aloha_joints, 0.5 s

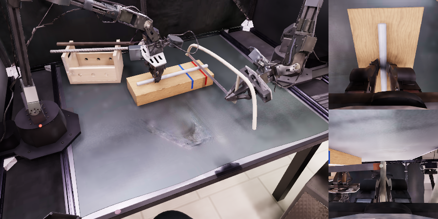R joints 44 8 59 60 -55 -19, -129 -105 84, 9 93 -35, -99 11 3, 1. L joints 13 13 18 -1 51 10, 89 66 63, 0 -13 -99, 100 2 0, 13. Camera -619 305 596, 68 -26 -68, -36 -93 -1
[0.223, 0.222, 0.308, -0.014, 0.885, 0.167, 0.25, 0.761, 0.142, 1.022, 1.042, -0.968, -0.339, 0.02]

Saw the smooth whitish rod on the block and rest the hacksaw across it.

[0.232, 0.227, 0.306, -0.020, 0.870, 0.168, 0.00, 0.049, 0.000, 1.191, 0.171, -0.840, 0.004, 0.00]
